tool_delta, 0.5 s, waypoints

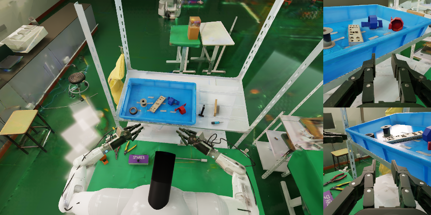R 146 960 610, -77 1 64, 64 0 77, 26. L -120 965 641, 77 1 64, 64 0 -77, 27. Camera 1281, 2 76 65, 100 -3 0

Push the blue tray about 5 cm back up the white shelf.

R496514503495501500494 L495485504505501501493
